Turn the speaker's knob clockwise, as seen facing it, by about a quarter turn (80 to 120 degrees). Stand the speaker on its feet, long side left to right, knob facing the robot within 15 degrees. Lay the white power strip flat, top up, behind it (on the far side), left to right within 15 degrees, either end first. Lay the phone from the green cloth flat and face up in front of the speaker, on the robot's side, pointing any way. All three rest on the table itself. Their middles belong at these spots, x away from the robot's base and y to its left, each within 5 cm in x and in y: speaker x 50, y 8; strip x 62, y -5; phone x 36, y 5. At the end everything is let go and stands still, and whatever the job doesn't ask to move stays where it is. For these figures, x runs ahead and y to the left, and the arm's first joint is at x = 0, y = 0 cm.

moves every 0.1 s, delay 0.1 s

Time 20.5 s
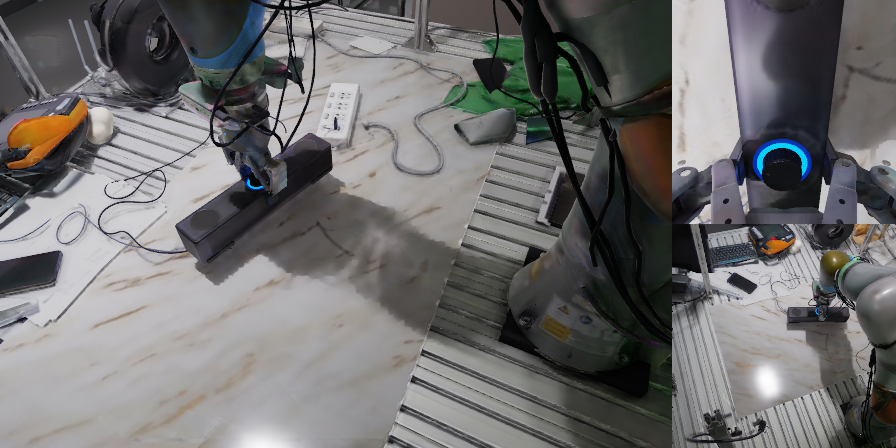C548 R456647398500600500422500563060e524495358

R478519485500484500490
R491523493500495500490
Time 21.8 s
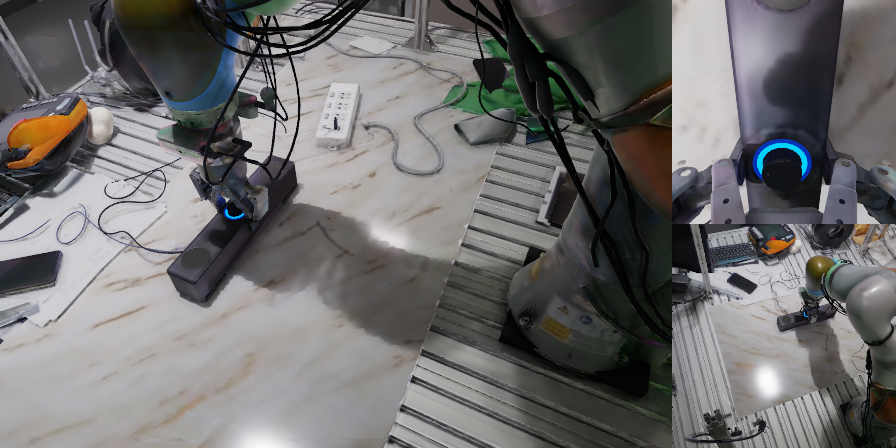C548 R448657392500600500411500545060e516502359

R507494496500501500527
R511493494500500500521
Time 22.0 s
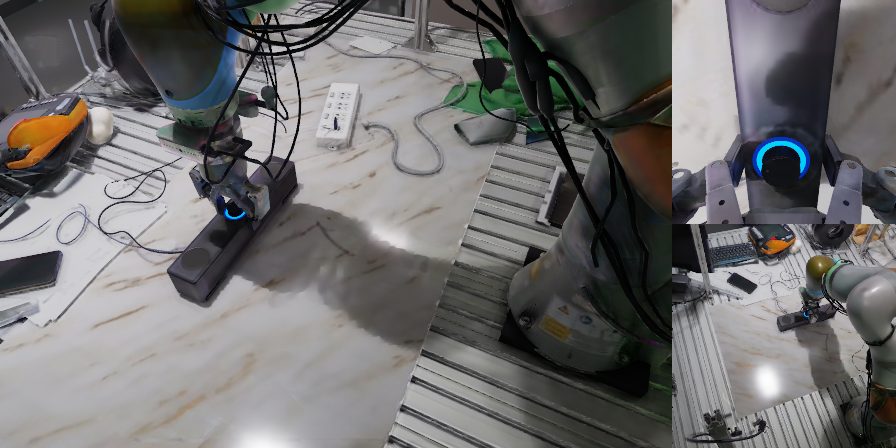C548 R448656392500600500411500546072e517501359

R512492493500500500510
R513490494
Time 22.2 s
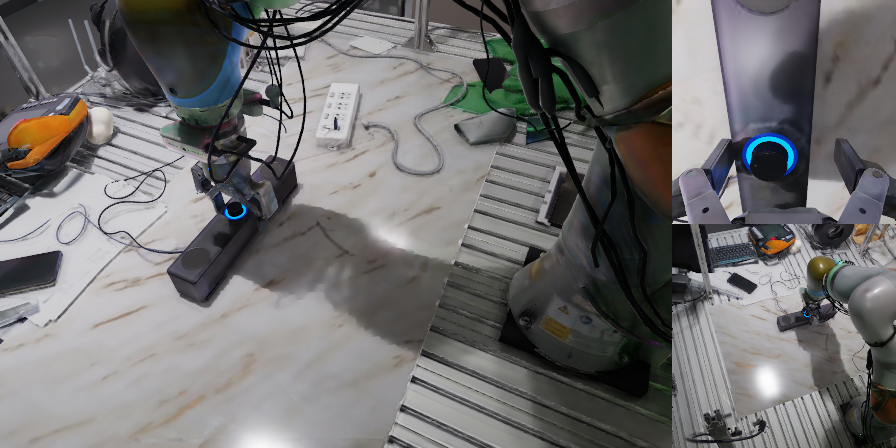C548 R450655391500600500411500546087e518500358

R514489494
R516489493
